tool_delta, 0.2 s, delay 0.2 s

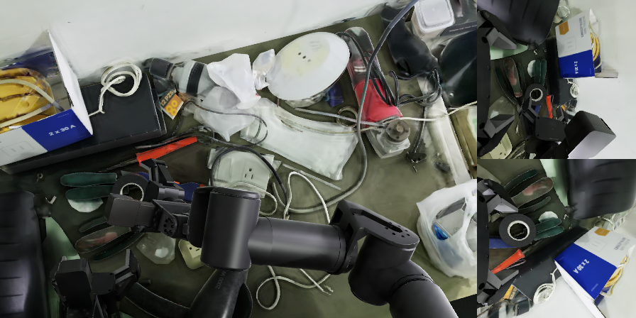R -193 1113 243, -57 68 46, 27 -37 89, 97. L -250 1065 119, -9 59 80, 99 0 11, 107. Camera 1199, 0 96 26, 100 0 0

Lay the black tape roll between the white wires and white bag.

R498502514501501500449
